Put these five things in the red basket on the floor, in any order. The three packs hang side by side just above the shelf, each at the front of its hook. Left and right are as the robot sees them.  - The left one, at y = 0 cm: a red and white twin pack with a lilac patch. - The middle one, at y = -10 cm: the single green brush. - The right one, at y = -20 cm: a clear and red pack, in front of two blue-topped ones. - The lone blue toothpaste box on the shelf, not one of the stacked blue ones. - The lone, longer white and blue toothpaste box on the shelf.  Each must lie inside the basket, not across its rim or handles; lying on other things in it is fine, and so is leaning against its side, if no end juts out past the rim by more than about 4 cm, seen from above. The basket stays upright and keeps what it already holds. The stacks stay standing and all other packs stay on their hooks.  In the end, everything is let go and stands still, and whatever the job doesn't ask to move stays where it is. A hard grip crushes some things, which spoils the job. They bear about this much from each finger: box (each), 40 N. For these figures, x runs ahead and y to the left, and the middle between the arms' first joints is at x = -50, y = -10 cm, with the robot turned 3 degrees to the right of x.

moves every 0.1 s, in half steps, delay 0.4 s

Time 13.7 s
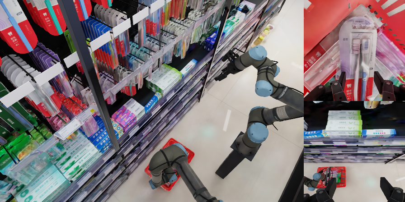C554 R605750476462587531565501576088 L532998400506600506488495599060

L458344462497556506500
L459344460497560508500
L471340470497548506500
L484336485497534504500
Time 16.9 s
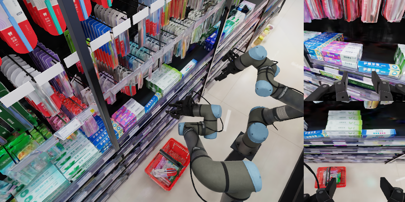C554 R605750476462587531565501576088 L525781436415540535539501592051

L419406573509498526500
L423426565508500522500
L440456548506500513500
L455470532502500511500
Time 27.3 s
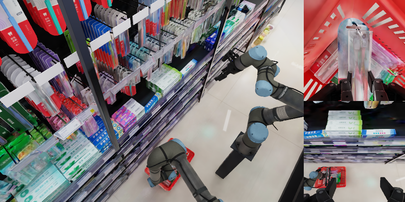C554 R605750476462587531565501576088 L528985401505600506494494600034

L500502498500500500520
L500502498500500500513
hold
hold
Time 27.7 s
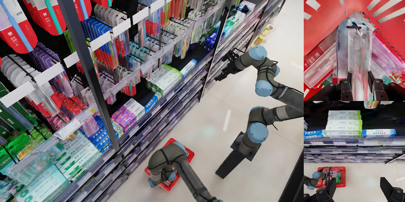C554 R605750476462587531565501576088 L530994403506600507486494599037

hold
L499486496500504500500
L495470493500508500500
L488434488500516502500
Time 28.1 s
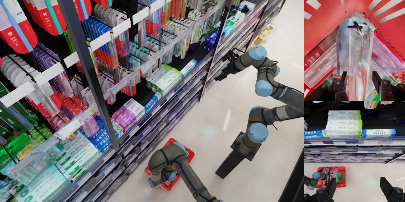C554 R605750476462587531565501576088 L530994403506600507486494599054

L483410485499522504500
L475380469497536506500
L471366460497548508500
L470354454497558508500
L472352452499560508500
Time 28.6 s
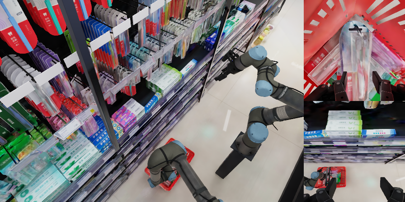C554 R605750476462587531565501576088 L529987401506600506493495600054

L483346470499546506500
L494342489497532504500
L506338509499516504500
L512338512501512506500
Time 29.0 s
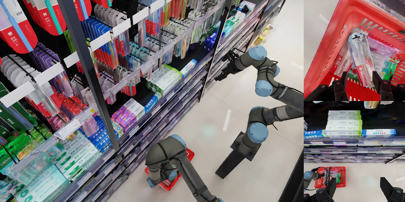C554 R605750476462587531565501576088 L525966394503600503518497598054

L512338512506506513494
L509338508507506518494
L506338503512504525494
L502336500515502529500
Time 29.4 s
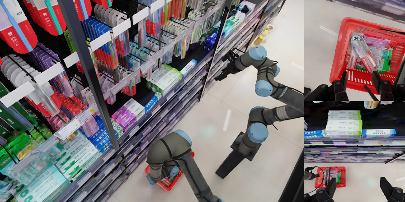C554 R605750476462587531565501576088 L524934391500600501542499591054

L500336498516502534500
L498336498516502534500
L496336501519504532500
L493336505521506530500
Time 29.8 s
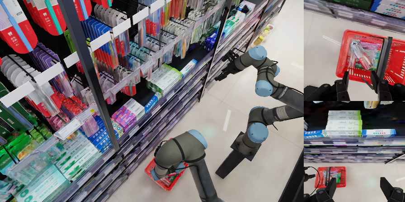C554 R605750476462587531565501576088 L525905392488599506545499589048

L486336510521510528500
L483338513521512528500
L476338518523516529500
L474340522525518529500
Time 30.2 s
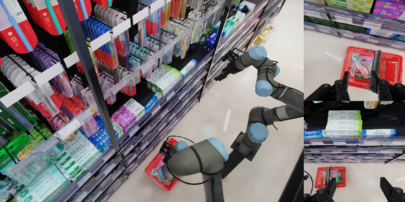C554 R605750476462587531565501576088 L525875392469593517546499589048

L467340526527522527500
L462342528528522525500
L458344531530526526500
L457346533530526526500
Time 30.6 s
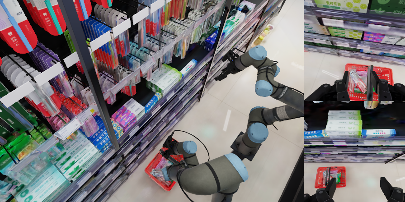C554 R605750476462587531565501576088 L522850394456584531553496585048

L455346534530528526500
L457346535528528525500
L455344536528528525500
L457344537528528525500
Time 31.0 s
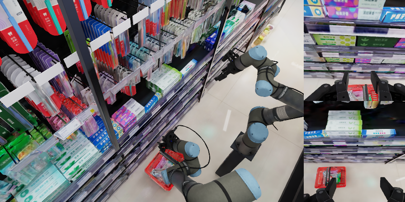C554 R605750476462587531565501576088 L514817400449566554567492574048

L455342536530528526500
L457342535530528526500
L450346538530526526500
L445350543530524524500
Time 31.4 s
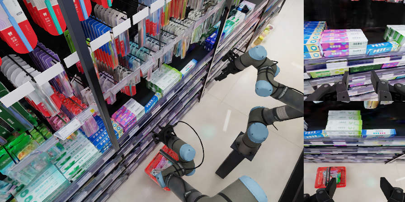C554 R605750476462587531565501576088 L506789407451547573580492559048

L429368554529518522500
L419382562527514517500
L417410564522508514500
L424430559519506510500
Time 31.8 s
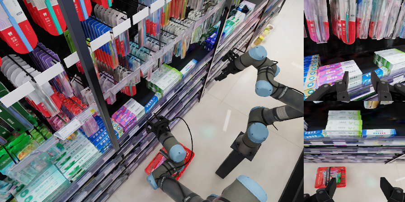C554 R605750476462587531565501576088 L497761414459524588590496543048

L445458545513502506500
L460470531509500504500
L481486515
L493494507
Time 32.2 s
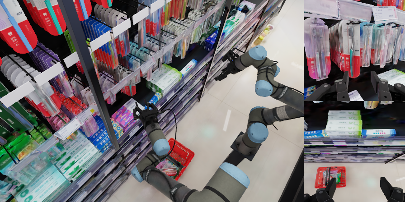C554 R605750476462587531565501576088 L485742423465507593594499535048

hold
hold
hold
L496500511502504500500
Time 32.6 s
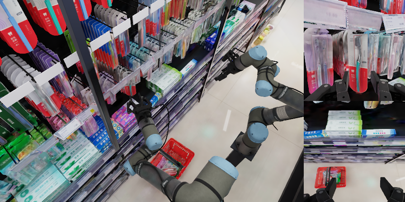C554 R605750476462587531565501576088 L476736430465500594594500535048

L489502524506508501500
L479502549510514502500
L472502564513516505500
L471500568511512504500
L477500561508508501500
L487498548
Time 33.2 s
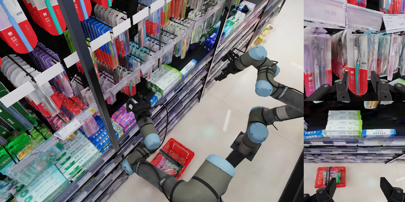C554 R605750476462587531565501576088 L475736433468497595595500532048

L491496539
L496498522500500500460
L496498509500500502460
L500500500500500502460
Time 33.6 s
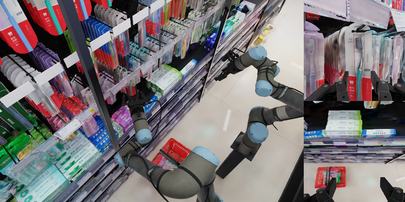C554 R605750476462587531565501576088 L471737444475491596597500525048

L500500500500500500470
L500500500500500500479
L500500500500500500479
L500498500500500500479
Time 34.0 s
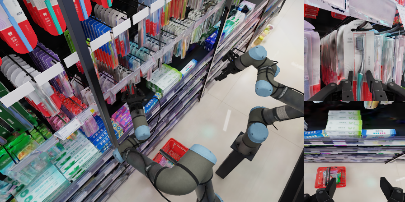C554 R605750476462587531565501576088 L470736448475491596597500525026

L500494500
L502494498500494500490
L505494497500488500490
L508496491500480500490
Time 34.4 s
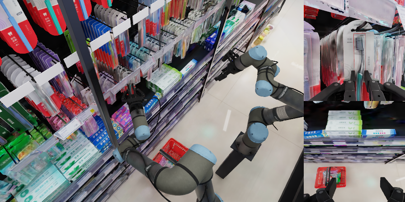C554 R605750476462587531565501576088 L470736448475491596597500525022

L508496489500474500490
L510492490500470500490
L510492492500470500490
L510492492500470500490
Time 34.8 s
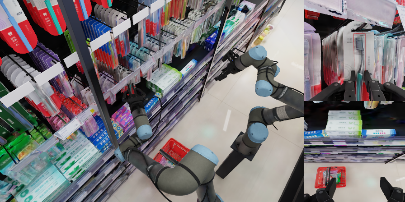C554 R605750476462587531565501576088 L470736448471491595596500529022

L510492490500470500490
L512490490500468500490
L512488490500470500490
L512486488500470500490
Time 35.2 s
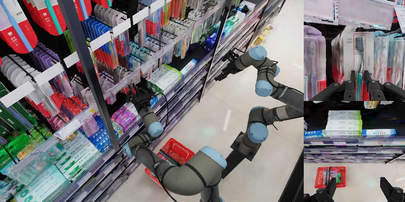C554 R605750476462587531565501576088 L471735446456491589590500544022

L512490488500470500490
L514490488500472500490
L514490488500478500490
L515494486500488500490
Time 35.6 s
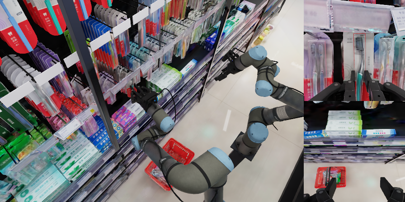C554 R605750476462587531565501576088 L473733444438491578578500563022

L517496487
L512498490
L507496495
hold
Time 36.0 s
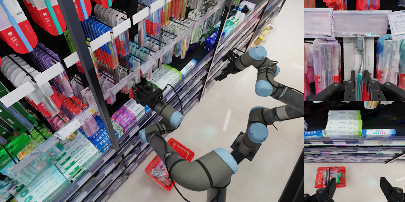C554 R605750476462587531565501576088 L476732442426491567567500574022

hold
hold
hold
hold
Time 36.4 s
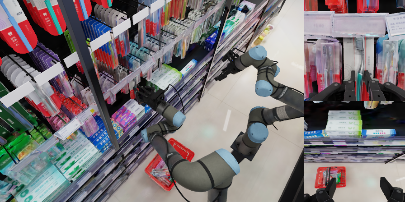C554 R605750476462587531565501576088 L477732441425491566566500575022

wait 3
L500516498
L500532498
L503558496
L505572497
L524564480496500497490
L539546466495500495490
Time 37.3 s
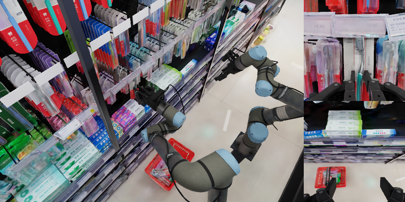C554 R605750476462587531565501576088 L478732440425491566566499575022

L568540439488500488490
L583548426485498483490
L593580417476496473490
L584606422474494467490
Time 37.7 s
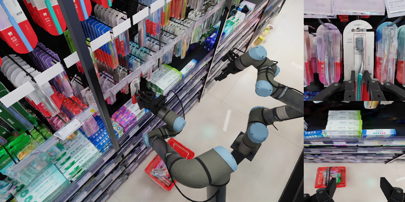C554 R605750476462587531565501576088 L480743438425492566566500575022

L577630427468494462490
L572634432471494460490
L560644440470494462490
L553650447472492462490
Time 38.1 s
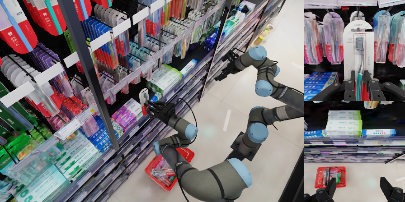C554 R605750476462587531565501576088 L495754425424509565565500576022

L538660458474494465490
L531662467478494465490
L521666475480494468490
L518668477480494468490
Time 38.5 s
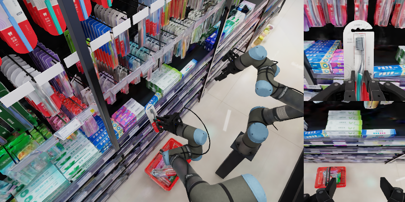C554 R605750476462587531565501576088 L506776414427536558562499578022

L517670477480494468490
L517670477480494468490
L517668477480494468490
L517668477480494468490
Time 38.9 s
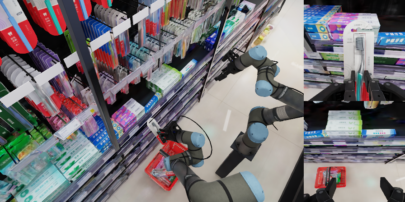C554 R605750476462587531565501576088 L512805408435559548559498581022

L517668475480494468490
L519668475480492468490
L518666477480494468490
L516666479480494468490
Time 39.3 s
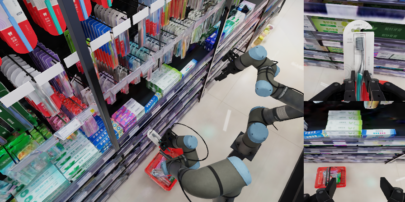C554 R605750476462587531565501576088 L516839403449578536555497584021

L516666479480494468490
L517666477480492468490
L518664477481494468490
L518664477481494468490
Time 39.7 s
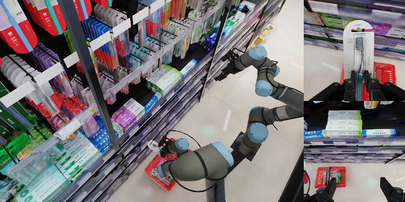C554 R605750476462587531565501576088 L519865399463590525551497586021

L516640481483496472490
L513620482484494477490
L508586487489496484490
L508568489492496486490
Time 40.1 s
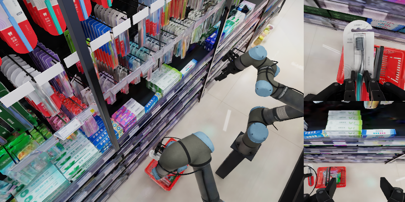C554 R605750476462587531565501576088 L522899395484598511547498588021

L503534494497500493490
L503516496
hold
hold
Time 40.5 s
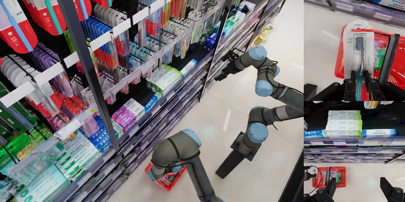C554 R605750476462587531565501576088 L524919392498600501544500590021

hold
hold
hold
hold
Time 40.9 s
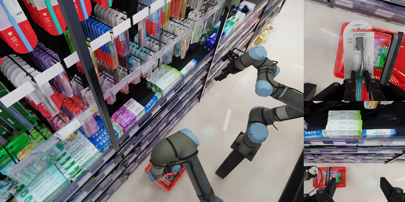C554 R605750476462587531565501576088 L524922392500600501544499590021

L498514500
L498528498500498500490
L496560497500496500490
L495580495
L491612494500494500490
L491630492500492498490
L498640502500482498490
L504636509500476498490
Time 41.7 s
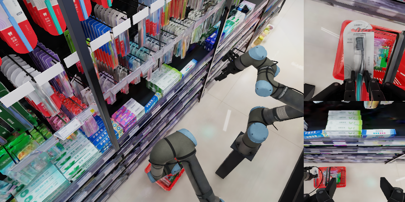C554 R605750476462587531565501576088 L524929391500600500543500590021

L514626521500468500490
L518620524500466498490
L518608522500470498490
L513602517500478498490
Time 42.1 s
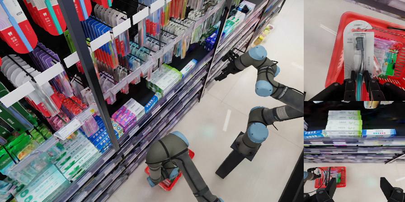C554 R605750476462587531565501576088 L524953390501600500536499593021

L508588510500488500490
L503582505500492500490
L502562500
L500550502
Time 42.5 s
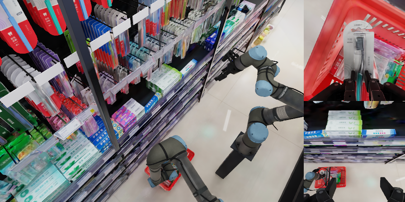C554 R605750476462587531565501576088 L526974394501600501517499598021

L500524502500500500521
L500510502500500500521
L500500500500500500521
L500500500500500500512
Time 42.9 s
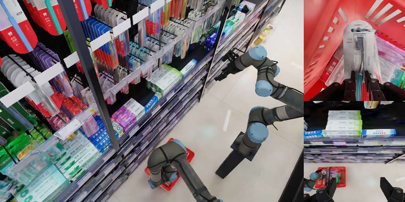C554 R605750476462587531565501576088 L527988394501600501512499599021

hold
hold
hold
R490506500498506502469 L500484500
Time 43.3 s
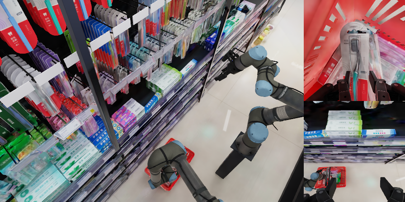C554 R605750476462587531565501576088 L527990395501600501512499599042

R480512500495512503469 L500468500
R459524501491524506470 L496430499500504500500
R447530500488532508487 L494406501502508500500
R425542498484546511500 L486372489502522502500
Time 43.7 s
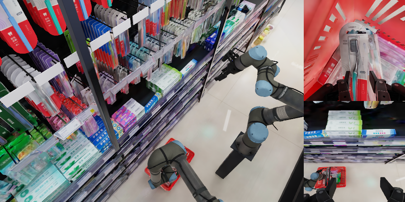C554 R605750476462587531565501576087 L527990394501600501512499599042

R413548498481552515500 L479356480502534502500
R405554499479558516500 L476342477500540502500
R405554499479558516500 L479340482500538502500
R403554498479558514500 L491338492500526502500
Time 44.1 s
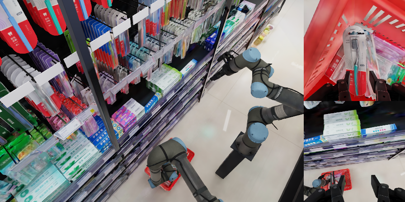C554 R598754476463587532576509564057 L527977394501600501516499599042

R403556498479558514500 L498336500500516502500
R402554500479558516500 L490344488500504500540
R402552500479560516500 L476352467500502500540
R403552498479558516500 L450374432500496500540
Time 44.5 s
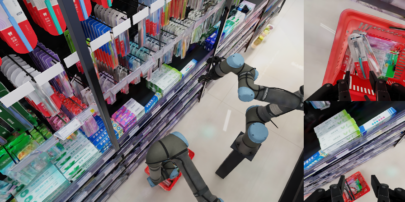C554 R581764476466588533592524532057 L524949390500600500538500592042

R403552498479558516500 L435390411500494500532
R401552498479558516500 L422406392500490500521
R398552500479560516500 L421410390502490500509
R389558504479556514500 L421412390500490500500
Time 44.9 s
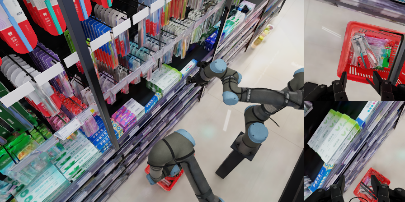C554 R563774476470589533594534492057 L521922386500600500542500591061

R380564508479552514500 L420414392500490500500
R377566518482534509500 L430424406500490500500
R381564525487520506500 L440434418500492502500
R397556532491502502500 L460454442500494502500
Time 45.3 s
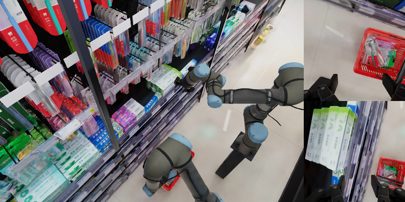C554 R545783476473591531580540454057 L508904367500600500537500593088

R407552532494494501500 L469466458
R432536526496490499500 L486484479
R449526521498492498500 L493492493
R476512510
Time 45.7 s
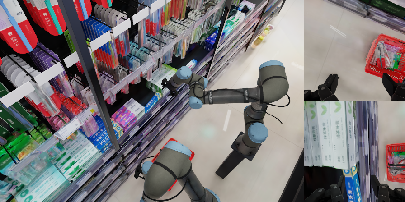C554 R523795479474593527566538435057 L496891350500600500532500595088

R489506504
hold
hold
hold
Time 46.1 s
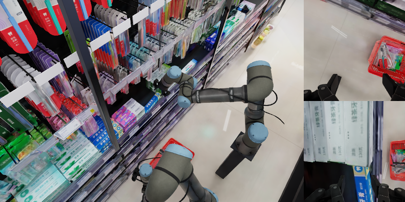C554 R511802484473593524569536438057 L493888346500600500531500595088

R497514504498500498500
R495530507
R492544509495500495500
R493548507493500493500
R487542494492500490500
R479530482493500493500
